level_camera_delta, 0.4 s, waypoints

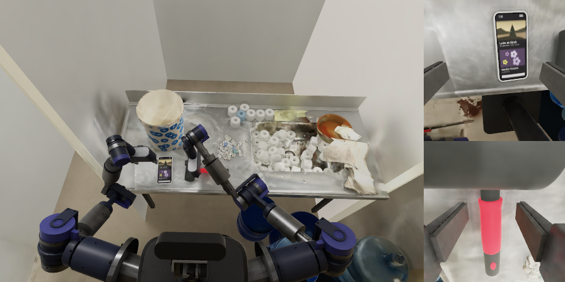R -46 1210 567, 15 99 7, 1 -8 100, 46. L -297 1099 547, 16 97 21, 99 -15 -4, 90. Camera 1377, 1 85 52, 100 -2 0

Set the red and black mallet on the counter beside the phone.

R527398497505501503499 L500500500500500500501
